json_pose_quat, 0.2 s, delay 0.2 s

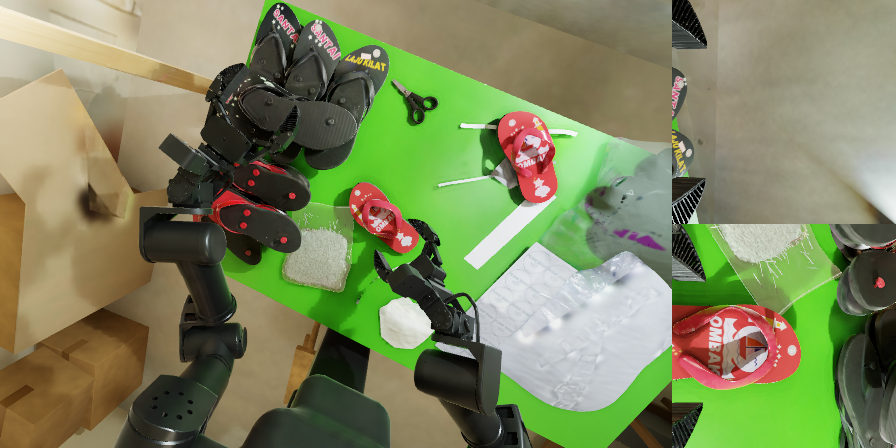R 270 31 51, 23 60 -76, 94 -35 1, 100. L 482 335 226, 93 -27 -24, -28 -96 0, 105. Camera 461 96 781, -29 9 -95, 36 -91 -20
{"right": {"position": [0.270, 0.031, 0.051], "rotation": [0.193, -0.772, -0.535, -0.285], "gripper": 0.100}, "left": {"position": [0.482, 0.335, 0.226], "rotation": [0.084, 0.781, -0.111, 0.609], "gripper": 0.105}}

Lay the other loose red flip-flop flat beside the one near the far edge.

{"right": {"position": [0.269, 0.029, 0.017], "rotation": [0.193, -0.774, -0.533, -0.282], "gripper": 0.096}}
